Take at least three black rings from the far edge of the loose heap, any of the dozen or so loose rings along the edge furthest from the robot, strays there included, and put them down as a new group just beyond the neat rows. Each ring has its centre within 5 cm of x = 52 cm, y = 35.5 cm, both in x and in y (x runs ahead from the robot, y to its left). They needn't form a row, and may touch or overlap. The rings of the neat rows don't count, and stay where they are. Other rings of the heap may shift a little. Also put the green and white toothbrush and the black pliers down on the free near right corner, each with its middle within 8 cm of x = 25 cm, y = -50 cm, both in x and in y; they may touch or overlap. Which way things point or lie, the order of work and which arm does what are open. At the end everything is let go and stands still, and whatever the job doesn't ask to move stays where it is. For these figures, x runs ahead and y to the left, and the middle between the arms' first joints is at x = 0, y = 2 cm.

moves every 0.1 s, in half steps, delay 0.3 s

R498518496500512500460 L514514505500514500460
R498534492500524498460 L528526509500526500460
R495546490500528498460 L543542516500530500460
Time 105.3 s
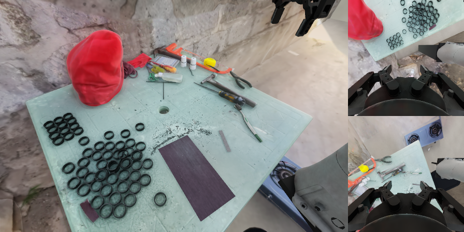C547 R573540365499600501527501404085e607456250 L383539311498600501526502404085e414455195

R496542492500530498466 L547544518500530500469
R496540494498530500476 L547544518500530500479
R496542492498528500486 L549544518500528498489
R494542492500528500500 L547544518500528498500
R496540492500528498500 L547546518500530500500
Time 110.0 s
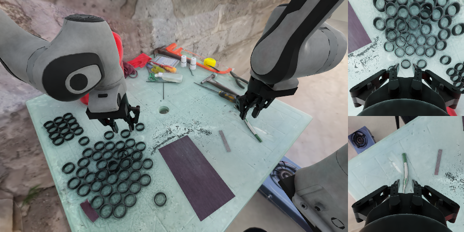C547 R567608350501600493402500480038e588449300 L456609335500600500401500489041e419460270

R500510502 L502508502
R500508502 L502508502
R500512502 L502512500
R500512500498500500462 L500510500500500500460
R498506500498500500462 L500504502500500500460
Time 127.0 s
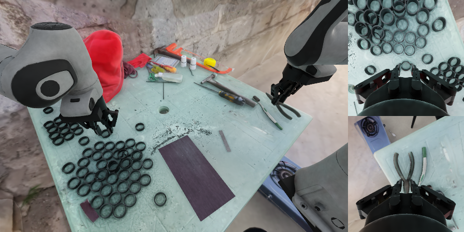C547 R603609371500600500404500472025e601452311 L439612335500600500401500489029e413460271

R500508502
R500506502
hold
hold
hold
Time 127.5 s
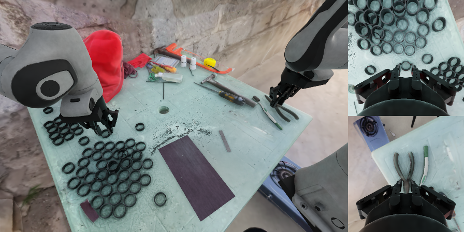C547 R603612371500600500404500472025e603453315 L439612335500600500401500489029e413460271

hold
R500500502500500500514 L498488500
R500500500500500500514 L498474500
R500494500500500500514 L482458505
R500490498500500500507 L468454508
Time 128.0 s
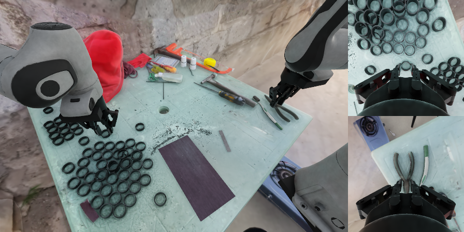C547 R603612371500600500404500472025e603453315 L439612335500600500401500489029e413459270

R500468498 L449472513
R500452498 L441488515
R500440498500500500540 L439496517
R498442496500500500540 L439496519
R500444494500498500540 L441496519
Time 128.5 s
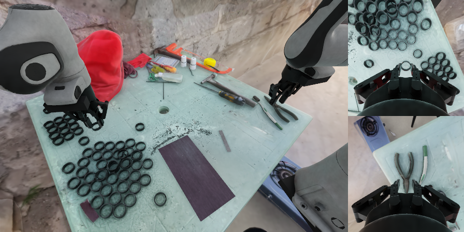C547 R603608372500600500404500472038e601452310 L431605338500600500401500489029e410456265

R500444494498498500534 L439498519
R500468496498500500525 L439498519
R498492498500500500516 L439498519
R498506498500500502506 L441496519
L439496519
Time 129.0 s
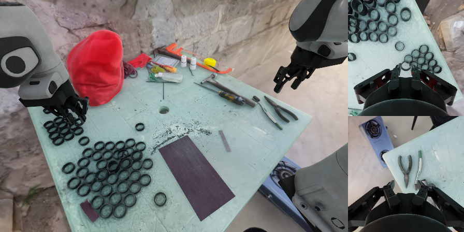C547 R604593371501600500404501472074e594448293 L414605343500600500401500489029e405457266

L439496519
L439498521
L441498521
L439498521
L441498519
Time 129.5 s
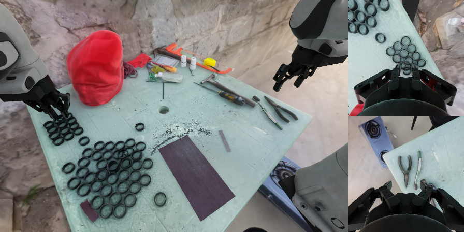C547 R603593371500600500404500472085e594448291 L397605347500600500401500489029e399458269

L447498517
L467498512
L476504509
L480510509
L478512509
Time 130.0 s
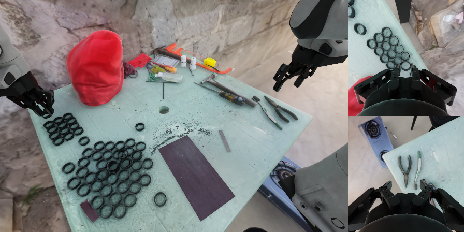C547 R603593371500600500404500472085e594448291 L382605352500600500401500489029e394460272

L484508509
L494506504
L498508504
L498512502
L496512504
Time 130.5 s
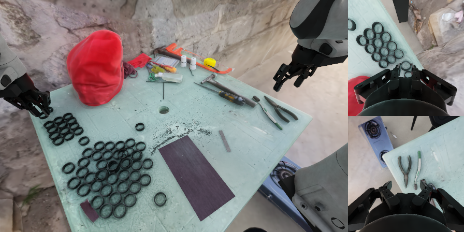C547 R603593371500600500404500472085e594448291 L377608353500600500401500489029e391463275

L498508502
L500506504
L500502502
hold
hold
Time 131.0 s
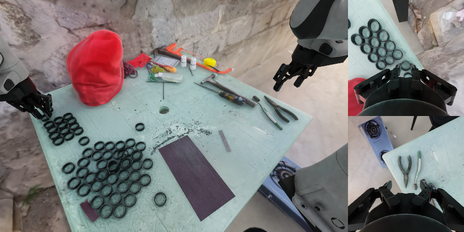C547 R603593371500600500404500472085e594448291 L376612354500600500401500489029e391465277

hold
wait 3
L500498500500500500514
L500498500500500500513
L500494500500500500513
L502490500500500500507
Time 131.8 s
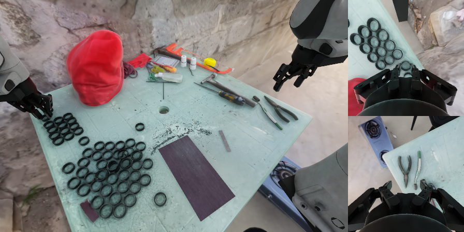C547 R603593371500600500404500472085e594448291 L376612354500600500401500489029e391465277

L512476493
L521468487
L543472474
L556486467
L564498463
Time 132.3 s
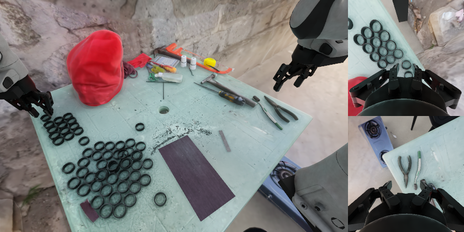C547 R603593371500600500404500472085e594448291 L377609354500600500401500489042e392463275

L560500467
L556498467
L558500467
L560500467
L558500465
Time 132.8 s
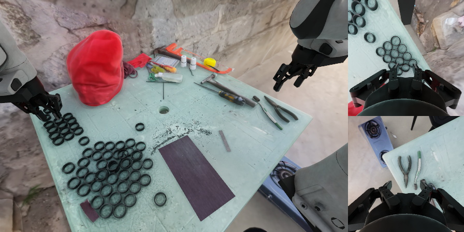C547 R603593371500600500404500472085e594448291 L392606345500600500401500489042e398458268

L558498465
L558498467
L555500471
L545500476
L535500480
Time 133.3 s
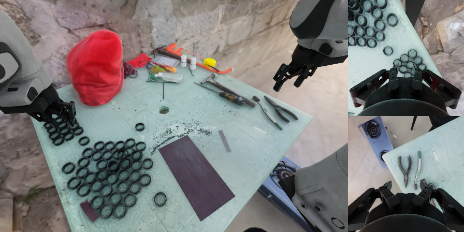C547 R603593371500600500404500472085e594448291 L408606336500600500401500489042e403455264

L517498489
L516500491
L516500491
L521500489
L518498491
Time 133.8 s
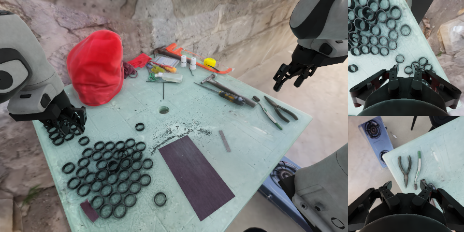C547 R603593371500600500404500472085e594448291 L417605331500600500401500489042e406454261

L512500493
L512500493
L514500493
L514498493
L508500496
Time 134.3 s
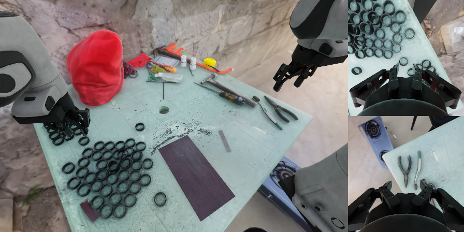C547 R603593371500600500404500472085e594448291 L421606329500600500401500489042e407454260

hold
hold
hold
L498510500
L498520500
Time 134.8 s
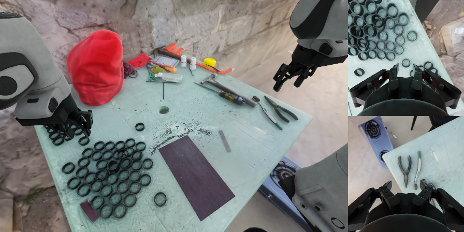C547 R603593371500600500404500472085e594448291 L423605327500600500401500489042e408454260

L500520502
L500514504
L502510504
L500516500
L500516500
L500512502
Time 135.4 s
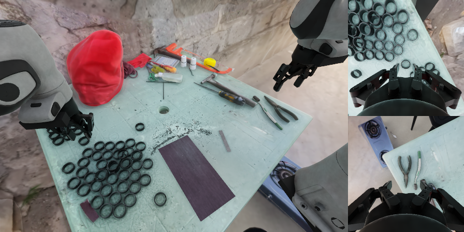C547 R603593371500600500404500472085e594448291 L423609327500600500401500489042e407455263

L500510504
L502510502500500500460
L502506502500500500460
L500500502500500500461
L500500502500500500470
